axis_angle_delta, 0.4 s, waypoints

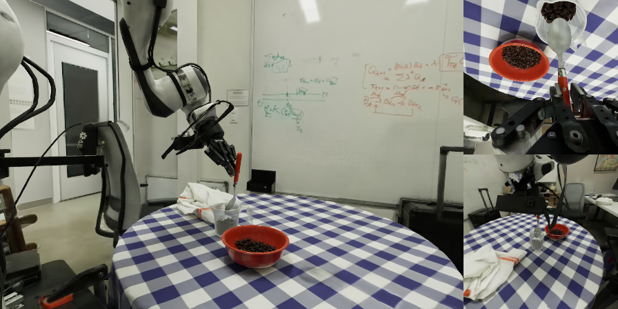R 574 76 194, 10 -59 -80, 99 16 0, 15. Camera 30 -392 306, 75 65 -9, 66 -75 1

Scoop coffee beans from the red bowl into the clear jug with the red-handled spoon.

position: 0.8 -2.3 2.8; rotation: 0.98 0.21 -0.02 11.4; gripper: 0.0
